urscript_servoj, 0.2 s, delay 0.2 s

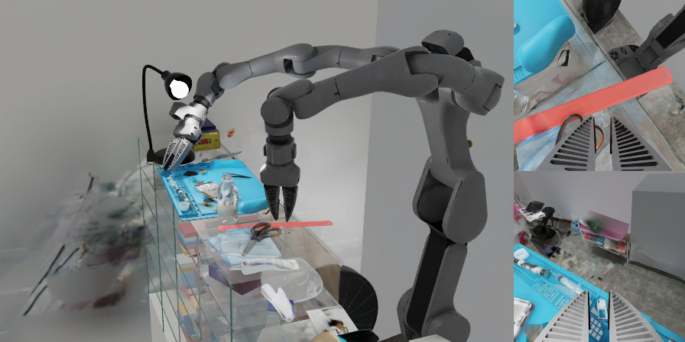R joints 26 -54 -120 -44 86 -22 50, 735 -398 42, 58 46 -67, 49 -86 -16, 27. L joints -47 24 136 -70 -46 -10 -72, 547 102 45, -12 -17 -98, -81 59 0, 22. Camera 1191 1560 768, -34 -87 -35, -93 36 0
servoj([0.4564, -0.9470, -2.0867, -0.7650, 1.4971, -0.3826, 0.8684]) # right
rq_move(197) # right
servoj([-0.8255, 0.4149, 2.3725, -1.2196, -0.8074, -0.1771, -1.2533]) # left
rq_move(208) # left

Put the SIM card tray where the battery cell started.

servoj([0.4508, -0.9470, -2.0920, -0.7654, 1.4889, -0.3759, 0.8644]) # right
rq_move(196) # right
rq_move(206) # left
